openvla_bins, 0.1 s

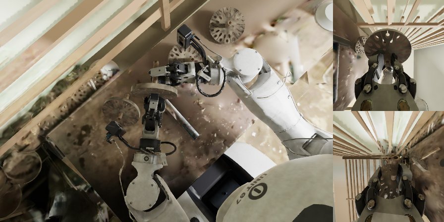R -36 -97 663, -100 6 3, 4 19 98, 43. L -33 -34 664, 9 -98 18, -5 -19 -98, 15. Camera 849, -5 -19 -98

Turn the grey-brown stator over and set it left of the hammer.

134 127 127 127 127 129 140 123 130 128 129 129 129 0
